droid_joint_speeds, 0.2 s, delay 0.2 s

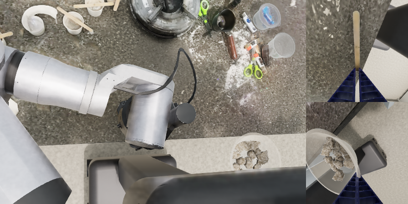R joints 89 -54 -29 -135 -100 40 -89, -14 -346 74, 23 30 -93, -56 -74 -37, 3. L joints -66 50 -81 -138 64 84 57, 150 108 55, -10 -4 -99, -94 -31 11, 9. Camera 147 204 734, 11 -25 -96, -4 -97 24

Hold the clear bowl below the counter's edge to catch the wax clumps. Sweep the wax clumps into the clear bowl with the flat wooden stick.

[-0.44, -0.31, -0.06, 0.00, 0.22, 0.11, 0.71, 1.00, 0.16, 0.35, 0.02, -0.10, -0.20, -0.10, 0.27, 1.00]
